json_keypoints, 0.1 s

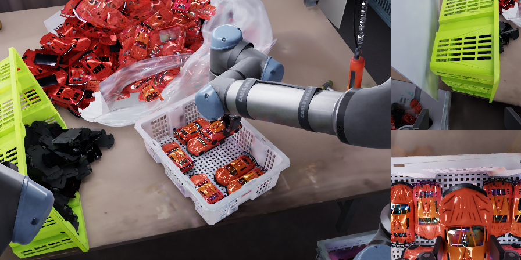R 563 -229 150, 0 1 -100, -99 -17 0, 57. L 373 363 425, 49 0 -87, 1 -100 0, 87. Camera -219 214 1095, 62 -29 -73, -42 -91 0
{"right": {"points": [563.3, -229.4, 270.1, 601.0, -221.9, 150.0, 524.9, -235.2, 150.2]}, "left": {"points": [313.9, 362.2, 529.7, 373.4, 309.3, 425.2, 372.7, 416.4, 425.4]}}

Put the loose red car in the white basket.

{"right": {"points": [562.6, -230.1, 198.5, 586.3, -225.3, 78.4, 537.5, -233.6, 78.6]}, "left": {"points": [313.9, 362.2, 529.7, 373.4, 309.2, 425.2, 372.7, 416.4, 425.4]}}
